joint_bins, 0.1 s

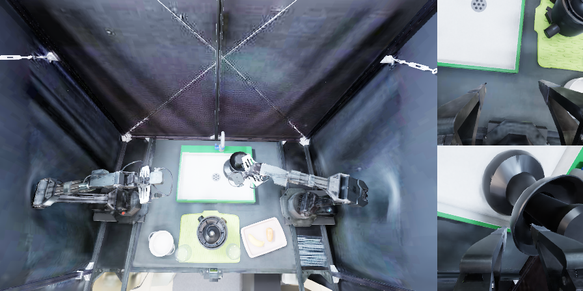R joints -20 -12 28 -16 56 -43, 162 -156 174, 32 20 -93, 80 46 38, 27. L joints 9 -48 38 1 67 -1, 38 244 266, 9 -53 -85, -99 -16 0, 62. Camera -172 7 1141, 44 -2 -90, 1 -100 3

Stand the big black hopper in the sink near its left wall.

128 128 128 128 128 128 107 128 128 128 128 128 128 255
